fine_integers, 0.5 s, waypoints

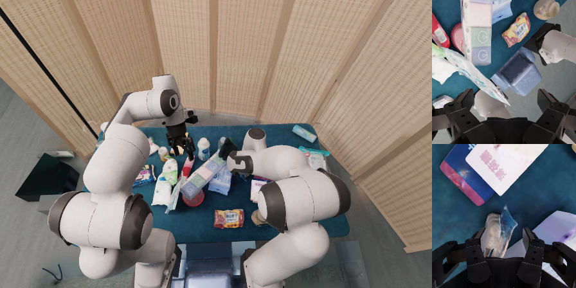R 438 -152 119, 0 0 -100, -64 77 0, 50. L 341 138 380, -50 -22 -84, -46 -76 47, 85. Camera -112 -15 1210, 53 3 -84, 8 -100 2
43822,-15215,11945,-10668,29518,-6,5004,34112,13790,37991,25700,-8233,-5931,8496

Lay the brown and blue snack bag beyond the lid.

47633,-15710,8389,-9093,30067,-51,5000,34121,13764,37987,25700,-8239,-5926,8500
